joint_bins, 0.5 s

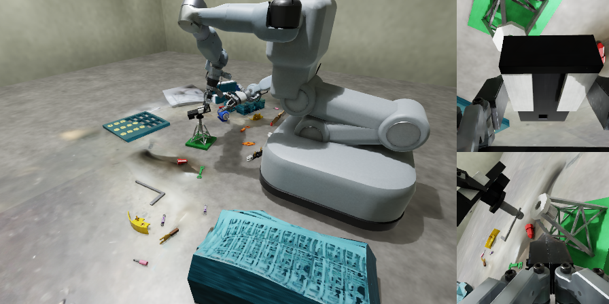R joints -53 52 -4 65 62 -21 -51, 457 -120 179, 38 88 -29, 45 -45 -77, 0. L joints 152 82 -85 -86 -1 32 64, 469 31 240, 22 25 -94, -63 78 6, 60. Camera -277 1069 770, 41 -73 -54, -87 -49 1

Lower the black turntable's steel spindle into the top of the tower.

127 127 128 129 128 128 128 0 131 138 114 147 129 135 139 48
